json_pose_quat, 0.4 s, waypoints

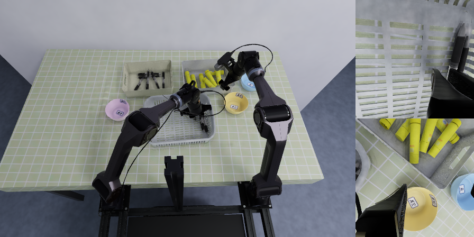R 488 -222 135, 32 4 -95, 67 -72 19, 99. L 351 -67 23, 3 -17 -98, 12 -98 17, 18. Camera -138 14 894, 48 2 -87, 0 -100 -2
{"right": {"position": [0.488, -0.222, 0.135], "rotation": [0.042, 0.913, 0.373, 0.158], "gripper": 0.099}, "left": {"position": [0.351, -0.067, 0.023], "rotation": [0.087, 0.994, 0.062, 0.007], "gripper": 0.018}}

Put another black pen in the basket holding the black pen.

{"right": {"gripper": 0.100}, "left": {"position": [0.353, -0.076, 0.026], "rotation": [0.113, 0.992, 0.062, 0.009], "gripper": 0.017}}
